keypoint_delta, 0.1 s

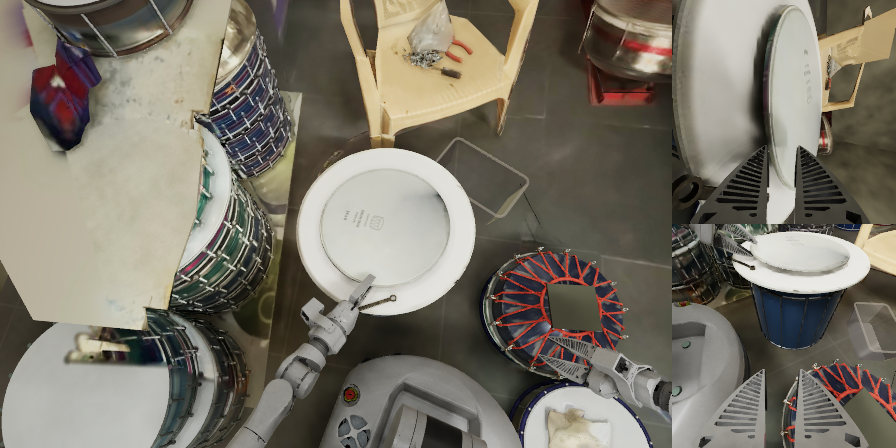R 449 1091 26, -50 79 36, 58 -1 81, 42. L 2 1139 207, 52 46 72, 21 -88 42, 35. Base. Camera 1204, -8 94 32, 100 8 0

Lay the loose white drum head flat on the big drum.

R500500500497501496503501503 L499497495501501500499507493 B500500500
